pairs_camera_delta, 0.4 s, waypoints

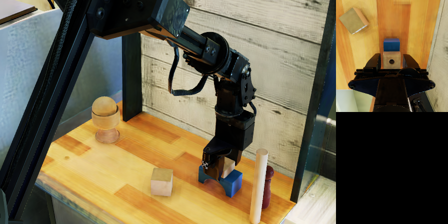R 82 77 730, 0 83 55, 62 -43 65, 43. Camera 508, 0 -84 -55

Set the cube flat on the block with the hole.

position x=-27 y=-29 z=-27 rotation rx=-1.1 ry=-7.6 rz=-5.2 grip=+1
